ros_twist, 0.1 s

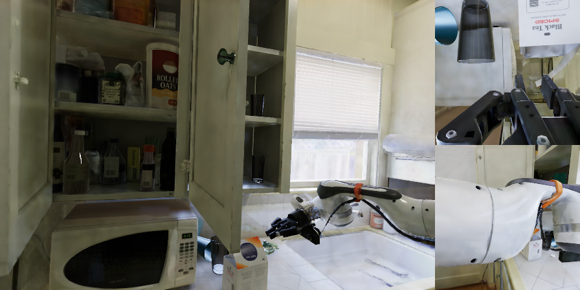R 675 -154 182, 28 88 -38, -95 32 4, 27. Camera 99 504 551, 83 -56 -2, -55 -83 4

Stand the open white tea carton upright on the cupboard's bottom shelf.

twist: {linear: {x: 0.000, y: 0.000, z: 0.000}, angular: {x: 0.00, y: 0.00, z: 0.00}}
gripper: {position: 0.027}
